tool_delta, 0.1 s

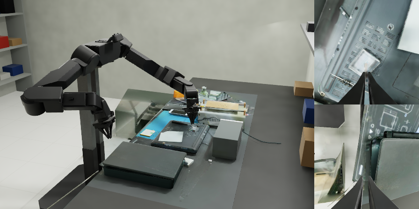R -241 709 1476, 27 96 -8, 92 -29 -26, 9. L 205 746 1737, 5 95 -32, -99 1 -12, 5. Camera 826, 0 34 94, 100 0 0

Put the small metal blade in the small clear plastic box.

R500500500 L506499501500502498496
